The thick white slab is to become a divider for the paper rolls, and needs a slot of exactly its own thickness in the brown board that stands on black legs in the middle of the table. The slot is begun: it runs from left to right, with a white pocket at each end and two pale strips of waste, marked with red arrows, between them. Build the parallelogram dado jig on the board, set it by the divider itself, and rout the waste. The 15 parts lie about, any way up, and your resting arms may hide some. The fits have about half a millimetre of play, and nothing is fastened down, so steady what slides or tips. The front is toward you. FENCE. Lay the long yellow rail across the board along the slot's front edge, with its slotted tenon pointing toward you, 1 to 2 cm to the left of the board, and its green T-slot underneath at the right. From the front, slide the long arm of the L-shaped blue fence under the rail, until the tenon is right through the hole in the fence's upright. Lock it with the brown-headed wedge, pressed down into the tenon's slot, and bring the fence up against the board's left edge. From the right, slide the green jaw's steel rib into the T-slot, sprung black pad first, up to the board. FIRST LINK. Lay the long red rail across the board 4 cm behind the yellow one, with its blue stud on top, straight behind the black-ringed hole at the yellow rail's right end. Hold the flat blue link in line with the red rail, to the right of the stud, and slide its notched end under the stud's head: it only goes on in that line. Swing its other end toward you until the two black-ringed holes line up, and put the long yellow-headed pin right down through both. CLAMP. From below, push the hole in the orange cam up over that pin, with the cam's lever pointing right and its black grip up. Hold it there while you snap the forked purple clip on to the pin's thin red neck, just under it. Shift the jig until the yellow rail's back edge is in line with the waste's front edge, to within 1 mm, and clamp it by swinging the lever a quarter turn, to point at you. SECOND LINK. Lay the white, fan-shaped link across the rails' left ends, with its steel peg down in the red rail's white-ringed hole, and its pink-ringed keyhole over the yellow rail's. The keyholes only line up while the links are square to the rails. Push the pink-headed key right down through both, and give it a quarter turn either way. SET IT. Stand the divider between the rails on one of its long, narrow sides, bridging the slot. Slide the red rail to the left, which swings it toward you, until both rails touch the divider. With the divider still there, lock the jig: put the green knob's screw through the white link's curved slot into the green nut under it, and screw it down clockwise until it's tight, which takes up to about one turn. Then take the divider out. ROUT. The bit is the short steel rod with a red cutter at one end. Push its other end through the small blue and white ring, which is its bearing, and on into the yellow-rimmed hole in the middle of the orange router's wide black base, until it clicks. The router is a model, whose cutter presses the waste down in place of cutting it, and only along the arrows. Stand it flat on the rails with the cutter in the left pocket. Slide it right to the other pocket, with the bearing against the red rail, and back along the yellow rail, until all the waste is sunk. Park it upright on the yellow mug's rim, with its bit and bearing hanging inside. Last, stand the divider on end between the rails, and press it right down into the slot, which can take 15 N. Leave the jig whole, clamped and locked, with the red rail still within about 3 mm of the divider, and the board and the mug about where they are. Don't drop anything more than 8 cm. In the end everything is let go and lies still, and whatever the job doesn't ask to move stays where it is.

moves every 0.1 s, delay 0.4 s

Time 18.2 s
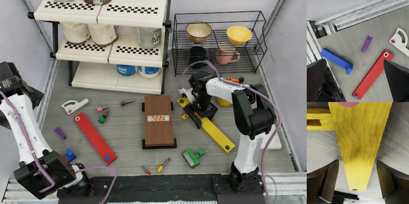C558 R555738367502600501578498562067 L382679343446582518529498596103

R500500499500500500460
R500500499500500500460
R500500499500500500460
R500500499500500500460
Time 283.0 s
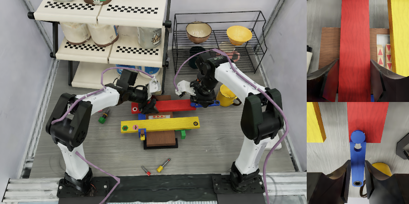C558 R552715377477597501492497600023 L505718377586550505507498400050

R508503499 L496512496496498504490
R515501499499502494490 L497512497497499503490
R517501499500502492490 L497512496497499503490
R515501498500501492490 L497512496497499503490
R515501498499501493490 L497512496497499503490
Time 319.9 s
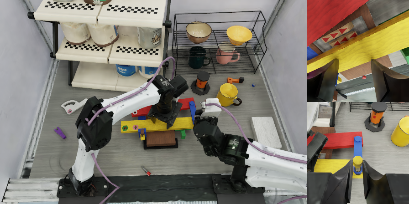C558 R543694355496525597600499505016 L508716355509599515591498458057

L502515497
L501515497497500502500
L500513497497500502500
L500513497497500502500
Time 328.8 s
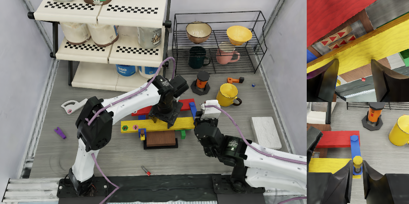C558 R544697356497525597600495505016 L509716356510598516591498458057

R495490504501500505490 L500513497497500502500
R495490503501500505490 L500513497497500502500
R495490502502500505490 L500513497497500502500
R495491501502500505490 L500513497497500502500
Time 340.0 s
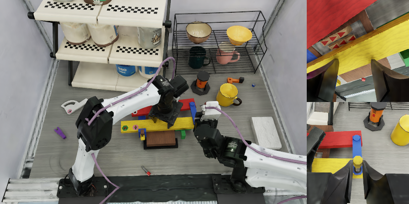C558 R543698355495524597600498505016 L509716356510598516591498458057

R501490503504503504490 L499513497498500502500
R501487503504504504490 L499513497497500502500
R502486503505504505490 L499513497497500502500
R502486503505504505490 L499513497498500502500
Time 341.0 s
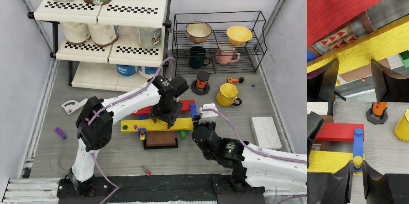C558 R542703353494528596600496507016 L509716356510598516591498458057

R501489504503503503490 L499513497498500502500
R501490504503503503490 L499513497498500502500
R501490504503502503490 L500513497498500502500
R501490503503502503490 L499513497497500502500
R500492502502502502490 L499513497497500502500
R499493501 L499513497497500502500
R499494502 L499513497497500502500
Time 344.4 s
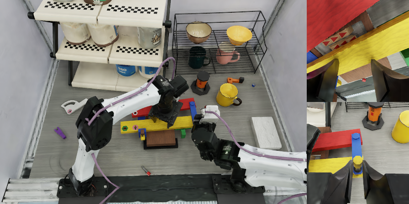C558 R543702356501519598600503499016 L509716356509598517591499458057

R496526493492493495490 L501513495497501501500
R496526493492493495490 L501513495496501501500
R496526493492493495490 L501512495496501501500
R496526493492492495490 L501513495497501501500
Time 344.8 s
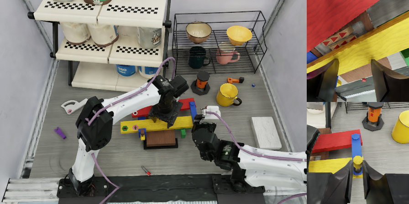C558 R543702356501518598600504498016 L509716356509598517591499458057

R496526493492493495490 L501513495497501501500
R500500500500500500490 L501513495496501501500
L501512495496501501500
L501513495497501501500
L501512495497501501500
R498501500500497497508 L502510497
R496500500500495494500 L503508498498500500500
R496503499500495494500 L503508498
R497506499499495494500 L503508498
R498511498499495494500 L503508498
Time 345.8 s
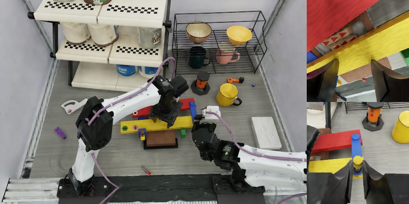C558 R543702356501518598600504498016 L509716356509598517591499458057

R498514498498495495500 L503508498
R498516498498496495500 L503508498
R498518497497496495500 L503508498
R498516497497496496500 L503508498
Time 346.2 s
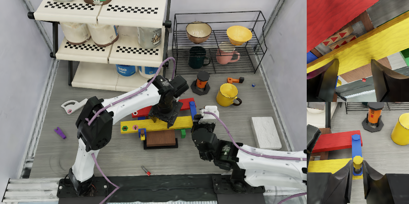C558 R543702356501517599600501499016 L509716356509598517591499458057

R498516497497496495500 L503508498
R498516496496496495500 L503508498
R498516496496496495500 L503508498
R498516496496495495500 L503508498
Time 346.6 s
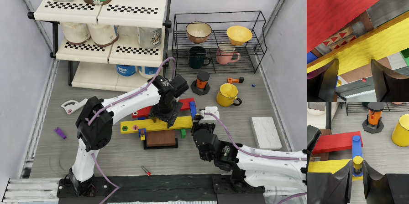C558 R543702357500515599600502499016 L509716356509598517591499458057

R498516496496495495500 L503508498
R498516496496495495500 L502508498
R498516496495495495500 L503508498
R498516496495495495500 L503508498
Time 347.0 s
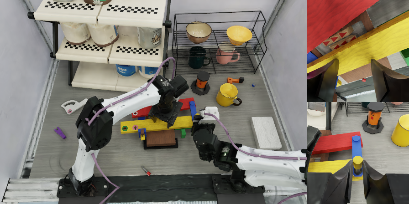C558 R543702357501515599600502499016 L509716356509598517591499458057

R498516496495495495500 L503508498
R498515496495495495500 L503508498
R499515496495496495500 L503508498
R499515496496496495500 L502508498
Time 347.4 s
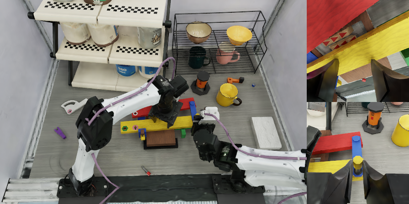C558 R543702357501514599600502499016 L509716356509598517591499458057

R499509497497497497514 L503508498
R499504499499499499511 L502508498
R498502499499499500508 L503508498
R495494501500499503500 L503508498
R494492501501498504500 L503508498
R494491501501498504500 L503508498
R494491501501498505500 L503508498
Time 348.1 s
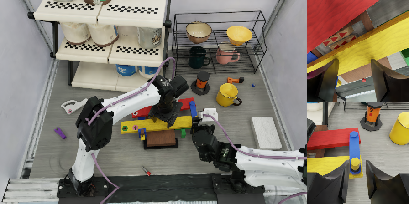C558 R544705356501517599600497499028 L509716356509598517591499458057

R494491501501498505500 L502508498
R494491501501499505500 L503508498
R494493501501499504500 L503508498
R495494501501499503500 L503508498
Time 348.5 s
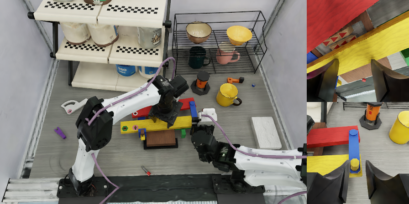C558 R544706356502517599600496499027 L509716356509598517591499458057

R495495501 L503508498
R495495501 L503508498
R496495501 L502508498
R497495501 L502508498
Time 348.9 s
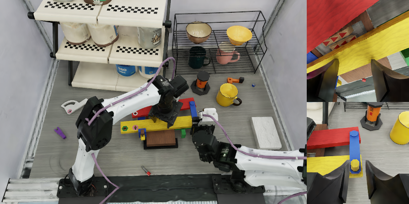C558 R544705356501517599600497500027 L509716356509598517591499458057

R498497500 L503508498
L503508498
L503508498
L503508498
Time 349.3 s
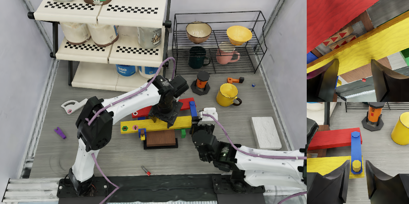C558 R543704356500516599600499500027 L509716356509598517591499458057

R500494495 L503508498
R500488490 L502508498
R501482486 L502508498
R505480483 L503508498
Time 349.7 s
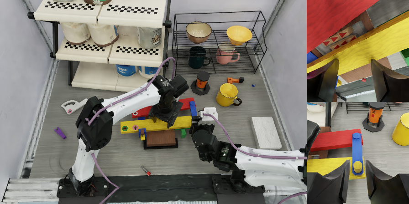C558 R543703357500516599600500500027 L509716356509598517591499458057

R509487485499503495500 L503508498
R512492486498503493500 L503508498
R513500491498503492500 L502508498
R513504494499503493500 L502508498
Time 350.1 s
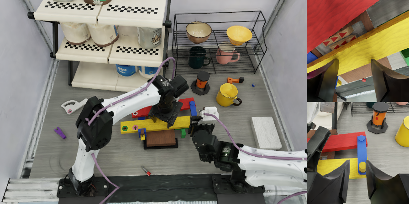C558 R540698354497515599600505503027 L509716356509598517591499458057

R512506497499503494500 L503508498
R509505498500503495500 L502508498
R508504498500503495500 L503508498
R507503498500503496500 L503508498
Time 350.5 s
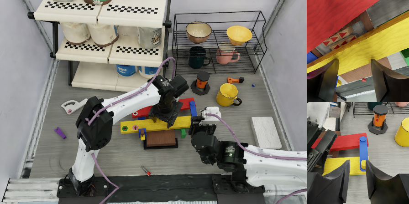C558 R540694351496516599600505503027 L509716356509598517591499458057

R506502498500502496500 L503508498
R504501499 L503508498
R503499500 L503508498
L503508498
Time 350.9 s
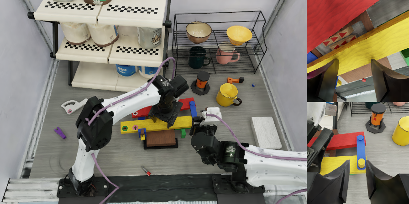C558 R541694351498517599600503502027 L509716356509598517591499458057

L503508498
L502508498
L503508498
L503508498
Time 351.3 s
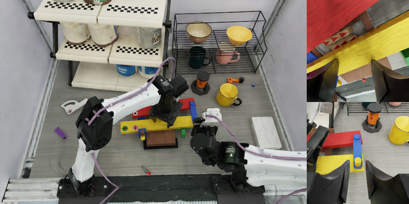C558 R543695350500517599600499500027 L509716356509598517591499458057

L503508498
R511491512498507498523 L503508498
R522482525496514496523 L503508498
R539472537492522494517 L503508498
R550471542487525491500 L503508498
R558479539482523490500 L503508498
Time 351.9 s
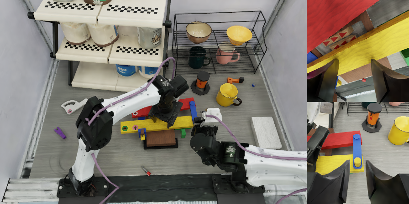C558 R543695350500517599600499500030 L509716356509598517591499458057

R563485535479522492500 L502508498
R563501537475517495500 L503508498
R560511540473513499500 L503508498
R550529548473504503500 L503508498
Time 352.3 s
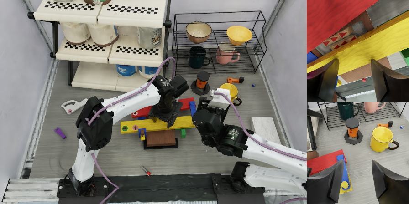C558 R555682363527519594596499473050 L509716356509598517591499458057

R539541553475496507500 L503508498
R529551556481487511500 L502508498
R521551562488481513500 L502508498
R517547563496477514500 L503508498
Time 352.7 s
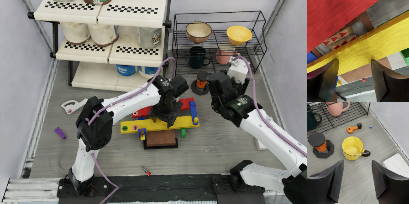C558 R577677378553534578585487448050 L509716356509598517591499458057

R515542563502475513500 L503508498
R516535558506475511500 L503508498
R517532552509476510500 L503508498
R520530543510477508500 L503508498
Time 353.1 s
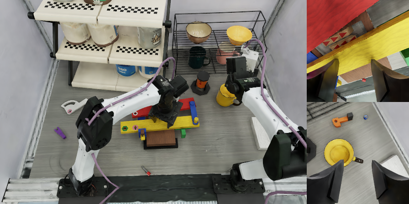C558 R592694392550556566586481452050 L509716356509598517591499458057

R522531537510478506500 L502508498
R517528530510480504500 L503508498
R512526526509482503500 L503508498
R503521521508485502500 L503508498
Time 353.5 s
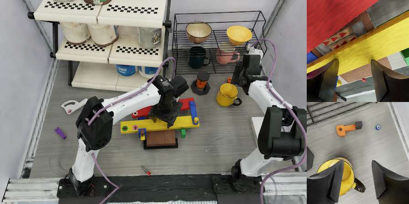C558 R601707406533561572593490465050 L509716356509598517591499458057

R499517518507488501500 L503508498
R497513514506491501500 L503508498
R496511512505493501500 L503508498
R497511510505495501500 L503508498
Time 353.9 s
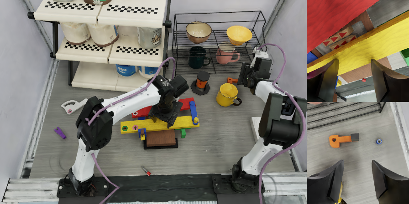C558 R610716414522560577597495476050 L509716356509598517591499458057

R498511509504496501500 L503508498
R498511509504496501500 L502508498
R498512509504496501500 L502508498
R498507508504496501500 L503508498
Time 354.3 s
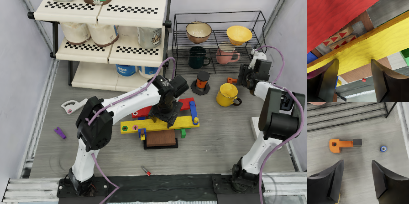C558 R609721417518558579598496481050 L509716356509598517591499458057

R497503506504496501500 L503508498
R497499505504496501500 L503508498
R497498505504496501500 L503508498
R497498504504496501500 L503508498
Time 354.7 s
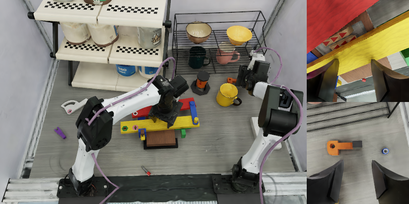C558 R610724419518558579598496481050 L509716356509598517591499458057

R497498504504496501500 L502508498
R497499503503496501500 L503508498
R498502501502497501500 L503508498
R499504498 L503508498
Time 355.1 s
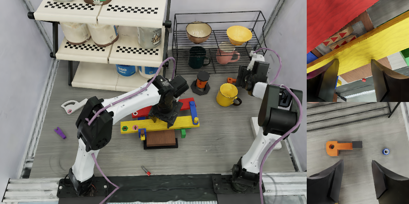C558 R610725419518558580598496481050 L509716356509598517591499458057

R500506497 L503508498
R500506496 L503508498
R500504498 L503508498
R501502498 L502508498
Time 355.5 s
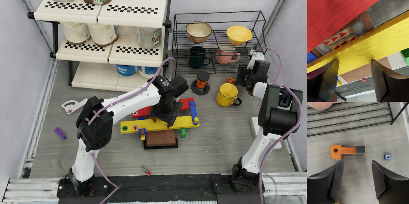C558 R609723421515554583599498484050 L509716356509598517591499458057

L503508498
L503508498
L502508498
L503508498
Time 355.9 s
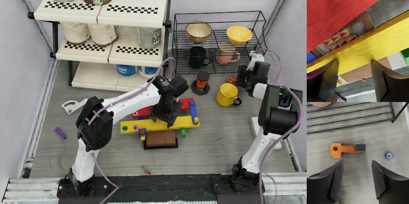C558 R609725420514555582599498485050 L509716356509598517591499458057

L503508498
R502506506500500500487 L503508498
R503510511500500500487 L502508498
R503511512500500500490 L502508498
R504505516 L503508498
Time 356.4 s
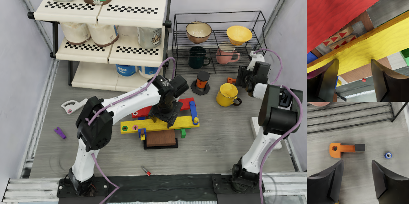C558 R609725420514555582599498485050 L509716356509598517591499458057

R505493521505499498500 L503508498
R506487524506499498500 L502508498
R505487522506499498500 L502508498
R504490520505500499500 L503508498
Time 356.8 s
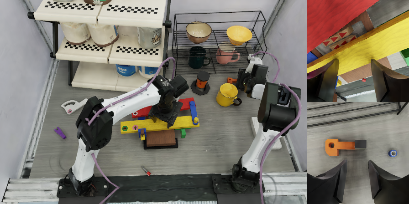C558 R609732420513559580599499485037 L509716356509598517591499458057

R503491519505500499500 L503508498
R503491520505500499500 L502508498
R503490519505500499500 L503508498
R502487517505500499500 L503508498
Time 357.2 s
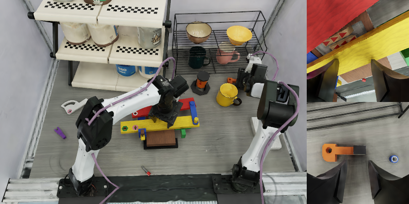C558 R610733423513558580599498485037 L509716356509598517591499458057

R502486515505500499500 L503508498
R501485514504500499500 L502508498
R501485513504500499500 L503508498
R501486513504500499500 L503508498
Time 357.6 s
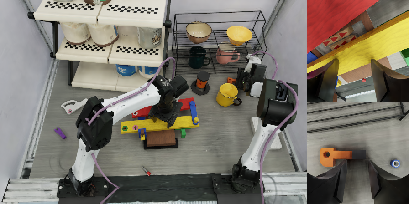C558 R610735425513558580599498485037 L509716356509598517591499458057

R501487511504500499500 L502508498
R501489510503500499500 L502508498
R500493506 L502508498
R500497503 L503508498
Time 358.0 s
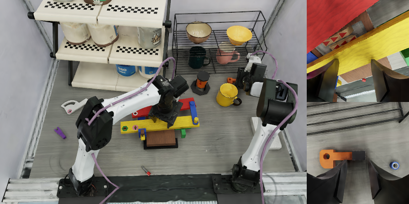C558 R611734425514557581599498485037 L509716356509598517591499458057

L502508498
R500502499 L503508498
R500502499 L503508498
R500502499 L503508498
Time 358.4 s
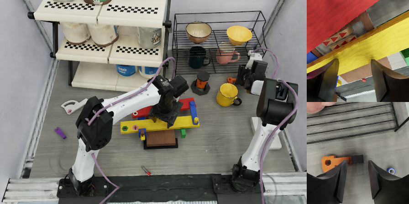C558 R611731428514555583599498485037 L509716356509598517591499458057

L502508498
L503508498
R500501499500500500463 L503508498
R500501499500500500463 L502508498
R499501499500500500477 L503508498
R500501499500500500480 L503508498
R500501499500500500480 L502508498
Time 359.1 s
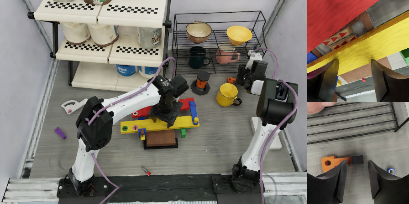C558 R611731428514555583599498485030 L509716356509598517591499458057

R499501499500500500480 L503508498
L502508498
L503508498
L502508498
L502508498
L503508498
L502508498
L503508498
L503508498
L503508498
L503508498
L503508498
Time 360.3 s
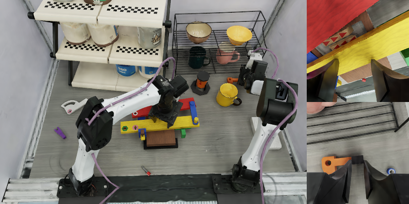C558 R611731428514554583599498485020 L509716356509598517591499458057

L503508498
L503508498
R499466501504499499490 L503508498
R499432504509499498490 L503508498
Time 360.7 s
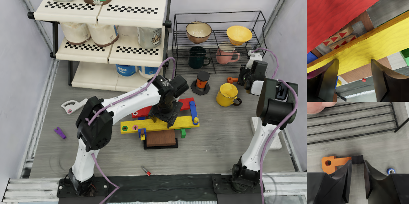C558 R611731428514554583599498485020 L509716356509598517591499458057

R485407498511499500490 L502508498
R472386495513498502490 L503508498
R454392488513497506490 L503508498
R441412481509496511490 L503508498
R437435472505496514490 L502508498
R438450464501497516490 L502508498
R441458455499498517490 L502508498
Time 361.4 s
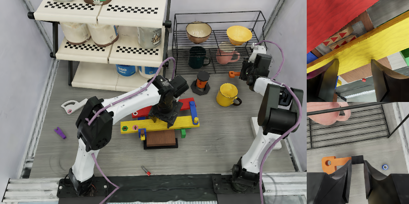C558 R607712426514549586599498486020 L509716356509598517591499458057

R443461450498498518490 L503508498
R447470444496500518490 L503508498
R449479440494502519490 L503508498
R461510435487510517490 L502508498
